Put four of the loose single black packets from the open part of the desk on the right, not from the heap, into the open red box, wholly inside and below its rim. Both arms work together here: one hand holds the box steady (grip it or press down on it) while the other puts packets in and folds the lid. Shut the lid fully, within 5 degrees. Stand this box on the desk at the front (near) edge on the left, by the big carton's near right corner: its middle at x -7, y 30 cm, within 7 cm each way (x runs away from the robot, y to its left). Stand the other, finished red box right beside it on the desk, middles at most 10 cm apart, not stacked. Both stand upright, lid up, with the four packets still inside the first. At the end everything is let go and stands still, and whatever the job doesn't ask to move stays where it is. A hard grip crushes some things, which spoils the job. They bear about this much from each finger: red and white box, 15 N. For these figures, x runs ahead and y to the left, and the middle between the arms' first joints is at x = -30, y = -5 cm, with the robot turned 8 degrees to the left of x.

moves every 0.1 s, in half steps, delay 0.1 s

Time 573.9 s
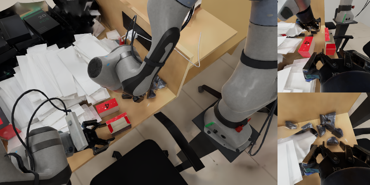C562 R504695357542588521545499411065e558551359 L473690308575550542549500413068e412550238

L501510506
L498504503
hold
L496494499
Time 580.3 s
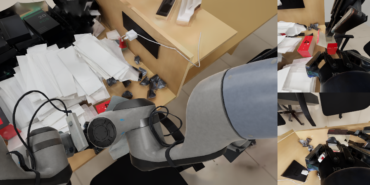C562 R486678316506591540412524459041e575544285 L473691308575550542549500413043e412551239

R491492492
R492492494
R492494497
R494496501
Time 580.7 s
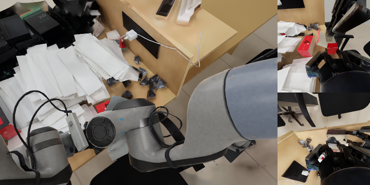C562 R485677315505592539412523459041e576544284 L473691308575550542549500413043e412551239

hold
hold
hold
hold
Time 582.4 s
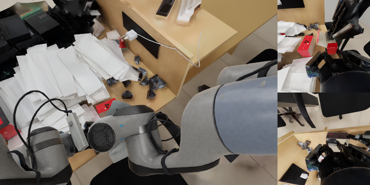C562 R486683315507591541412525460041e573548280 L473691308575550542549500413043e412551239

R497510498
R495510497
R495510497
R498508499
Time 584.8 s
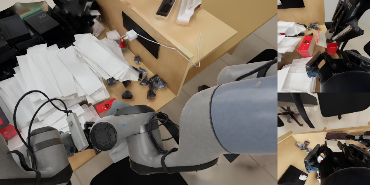C562 R486685315505592539412523459050e572548280 L473691308575550542549500413043e412551239

hold
hold
R512466503491488492515
R524434507480474484515
R543434515469462474515
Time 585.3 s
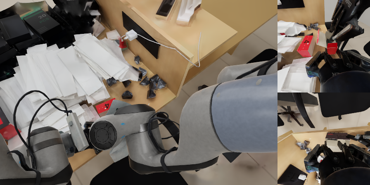C562 R486683316506592539414524456057e573546283 L473691308575550542549500413043e412551239

R566454516458456469500
R582486518452452465500
R587504521452452465500
R579512530456450465500
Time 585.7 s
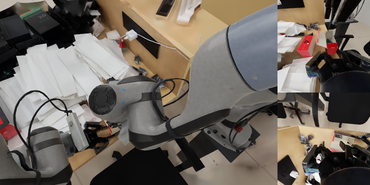C562 R493674321513596524429526434065e578537300 L473691308575550542549500413043e412551239

R566508542461450469500
R545504569464452471500
R531500594464452471500
R515502609463454472500
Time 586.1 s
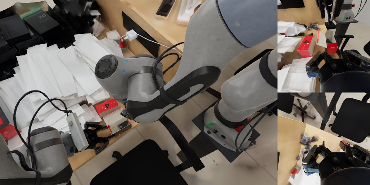C562 R504676330527596508454520413065e577535316 L473691308575550542549500413043e412551239

R500504621463456472500
R489508609465462476500
R485510594467468480500
R484512566476476486500
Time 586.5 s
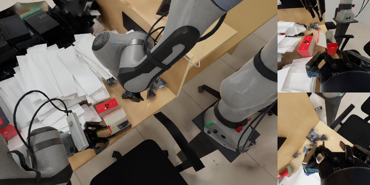C562 R508677348540592499477509403065e572537334 L473691308575550542549500413043e412551239

R485512548483480489500
R491520535493484493500
R497526529501488496500
R501530523504492498500
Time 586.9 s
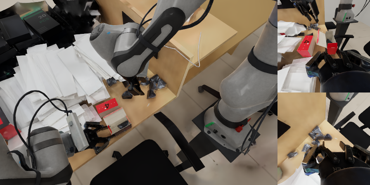C562 R509681355546588491486497401065e568542349 L473691308575550542549500413043e412551239

R500530517506494499500
R494520513509496501500
R486510510509498504500
R483502510509498504500
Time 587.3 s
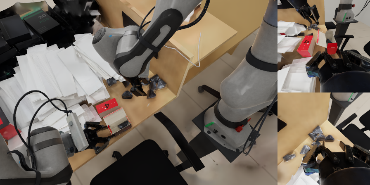C562 R511685356548587490488496401065e566545354 L473691308575550542549500413043e412551239

R482498512511498505500
R484496513512500503500
R484496513512500503500
R486496510509500504500
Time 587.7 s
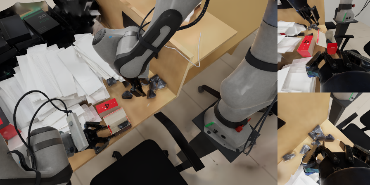C562 R511686356548588492488497401065e566545354 L473691308575550542549500413043e412551239

R490496508506500502500
R494494508
R500494507
R502496504
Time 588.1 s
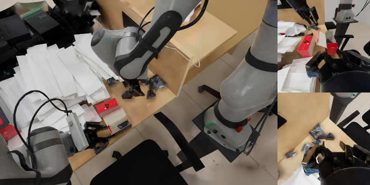C562 R509686357546588494489499401065e565545354 L473691308575550542549500413043e412551239

R503496502
R504496501
R504496501
R504496501
R504498501
R506498499
R506498499
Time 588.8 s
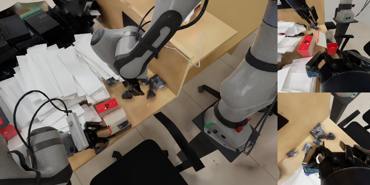C562 R509685357546588494488500401065e566545354 L473691308575550542549500413043e412551239

R504500498
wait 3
R511518498
R519534496
R522542496
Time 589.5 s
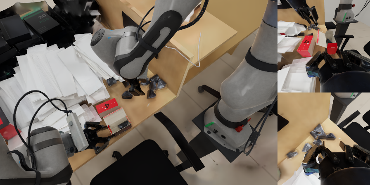C562 R510686357547588495489500401065e565545354 L473691308575550542549500413043e412551239

R517544492
R511544491
R507544490
R504544491
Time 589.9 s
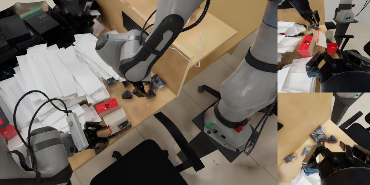C562 R514689358548588496489502401065e565545354 L473691308575550542549500413043e412551239

R503546488
R499540487
R496532488495502504500
R492524490
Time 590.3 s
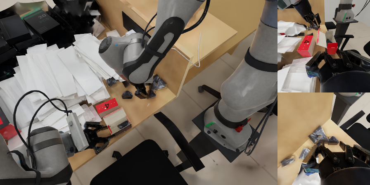C562 R516693357548587496489502401065e564546355 L473691308575550542549500413043e412551239

R490520490
R497520491
R505520489
R508518491
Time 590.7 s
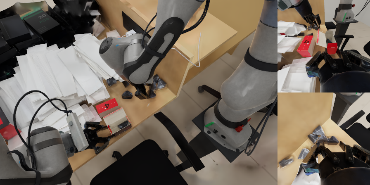C562 R516693357548588496489501401065e564546356 L473691308575550542549500413043e412551239

R507514493
R501512496
R499510497
R498508499
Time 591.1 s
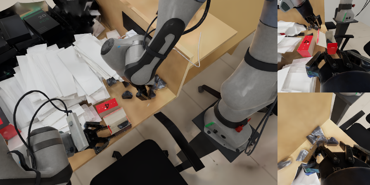C562 R517694356548588495489500401065e564546356 L473691308575550542549500413043e412551239

R499508497
R499508497
R499506497
R499504497
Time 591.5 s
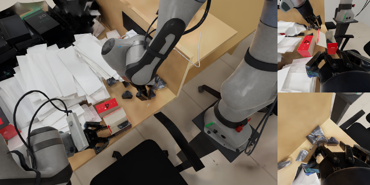C562 R517695356547588495489500401065e564546356 L473691308575550542549500413043e412551239

R499504497
R498502496
R498502496
R498502496
hold
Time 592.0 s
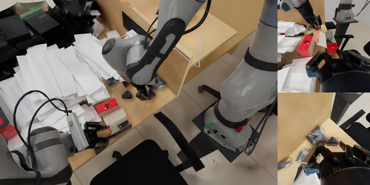C562 R517695356547588495489500401065e565546356 L473691308575550542549500413043e412551239

hold
hold
hold
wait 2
R499500502500500500460
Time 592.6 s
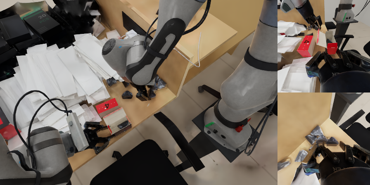C562 R517695356547588494489500401065e564547357 L473691308575550542549500413043e412551239

R499500502500500500460
R499500502500500500460
R498498503502500501460
R498498503502500501460
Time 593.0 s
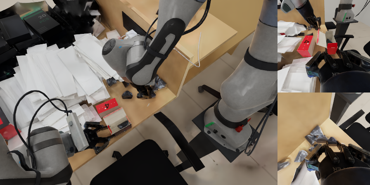C562 R517696356547588494488499401041e564547357 L473691308575550542549500413043e412551239

R498498503502500501460
R498498503502498501460
hold
hold
hold
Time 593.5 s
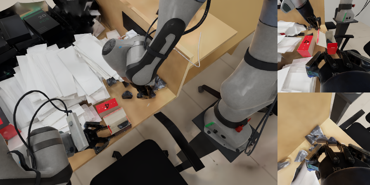C562 R517696356547588494489499401041e565547357 L473691308575550542549500413043e412551239

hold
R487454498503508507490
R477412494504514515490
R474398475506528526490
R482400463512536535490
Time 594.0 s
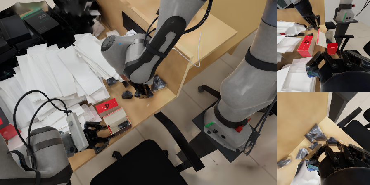C562 R512691354541591490483497401039e567544353 L473691308575550542549500413043e412551239

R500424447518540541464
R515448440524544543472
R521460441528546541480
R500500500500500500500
